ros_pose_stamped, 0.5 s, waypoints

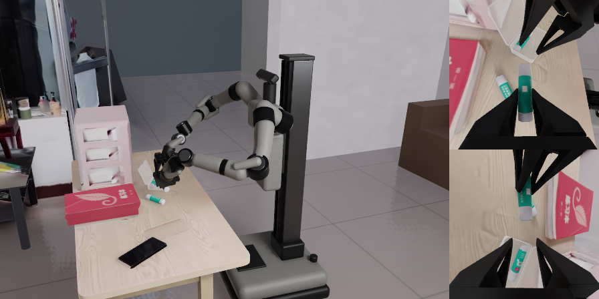R 534 -55 86, 41 43 -80, 87 7 48, 43. L 533 46 80, 5 -69 -73, -99 -15 7, 24. Base. Camera 719 1643 824, -26 -90 -34, -96 28 0
right_pose: {position: {x: 0.5339, y: -0.0546, z: 0.0860}, orientation: {x: 0.607, y: 0.730, z: 0.313, w: 0.023}}
right_gripper: {position: 0.0430}
left_pose: {position: {x: 0.5331, y: 0.0465, z: 0.0799}, orientation: {x: 0.715, y: -0.593, z: 0.258, w: 0.266}}
left_gripper: {position: 0.0243}
base: {forward: 0.0000, left: 0.0000, turn_left: 0.000}

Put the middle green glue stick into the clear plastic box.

right_pose: {position: {x: 0.5352, y: -0.0495, z: 0.0886}, orientation: {x: 0.599, y: 0.735, z: 0.318, w: 0.019}}
right_gripper: {position: 0.0445}
left_pose: {position: {x: 0.5360, y: 0.0416, z: 0.0882}, orientation: {x: 0.696, y: -0.612, z: 0.258, w: 0.272}}
left_gripper: {position: 0.0121}
base: {forward: 0.0000, left: 0.0000, turn_left: 0.001}
